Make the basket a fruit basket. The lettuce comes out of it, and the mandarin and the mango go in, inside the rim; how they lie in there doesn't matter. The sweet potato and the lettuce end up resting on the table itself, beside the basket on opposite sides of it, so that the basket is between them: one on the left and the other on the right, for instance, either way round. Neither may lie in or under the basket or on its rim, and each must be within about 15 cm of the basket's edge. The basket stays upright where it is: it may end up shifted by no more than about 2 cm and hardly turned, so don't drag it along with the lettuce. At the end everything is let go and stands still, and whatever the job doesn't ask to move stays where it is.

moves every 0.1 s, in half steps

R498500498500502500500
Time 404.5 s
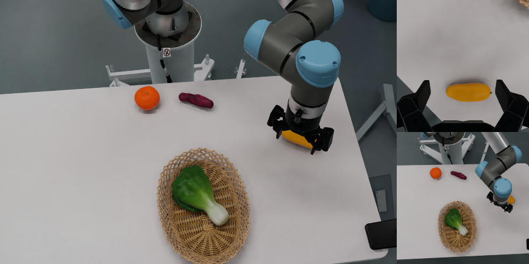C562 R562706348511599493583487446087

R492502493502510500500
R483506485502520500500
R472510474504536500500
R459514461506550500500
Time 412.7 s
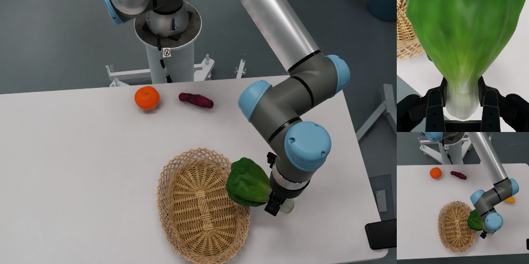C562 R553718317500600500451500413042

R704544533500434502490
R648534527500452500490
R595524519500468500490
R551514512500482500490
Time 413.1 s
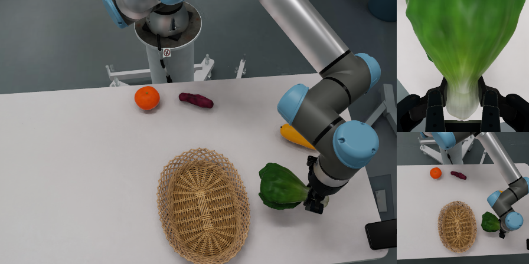C562 R571722320500600500470500405042

R526508506500492500490
R512506503
R506504502
R502504500
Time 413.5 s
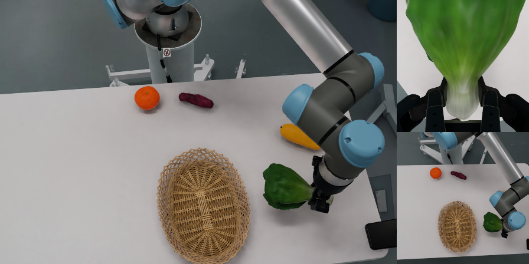C562 R574723321500600500474500404042

hold
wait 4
R498512500
R498524500
R498528500
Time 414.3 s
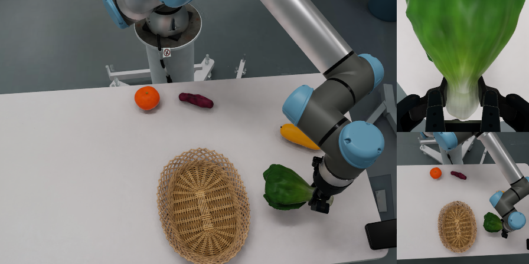C562 R575724321500600499474500403042

R498536500
R498540500
R498538500
R498540500
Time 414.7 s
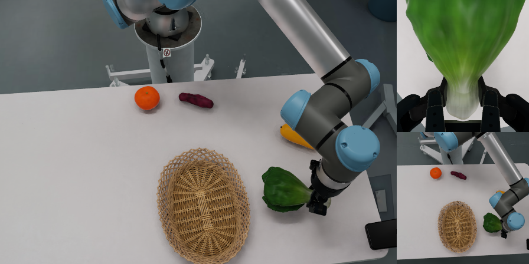C562 R575728321500600499474500404042

R498544500
R498538502
R498542502
R498544502
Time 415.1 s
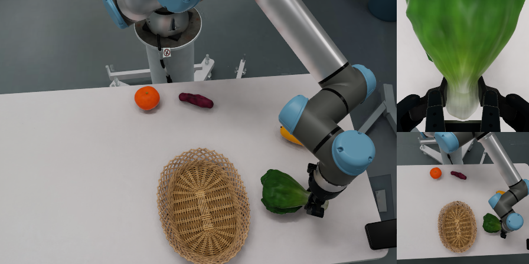C562 R575732321500600499474500404042

R498538500
R498534500
R498530500
R498524500
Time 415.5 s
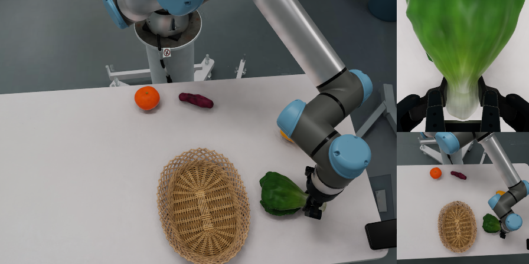C562 R575737321500600499474500404042

R498520500
R498514500
R498510500
R498506500502500500540
